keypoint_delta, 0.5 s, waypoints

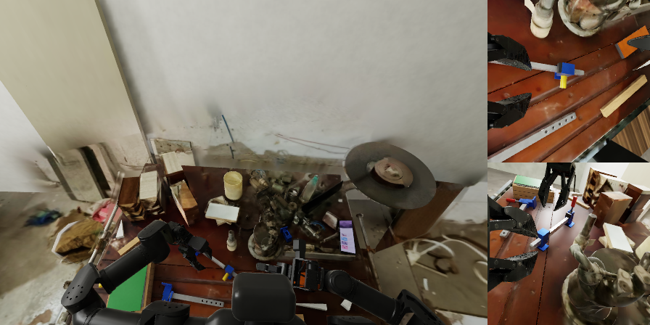R 77 1082 394, -67 64 36, 71 70 9, 26. L -154 1124 426, 43 89 -16, -48 7 -88, 41. Camera 1226, 1 74 68, 100 -1 0

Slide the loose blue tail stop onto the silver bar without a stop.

R500500500497497500504504501 L366575362578467526541458547
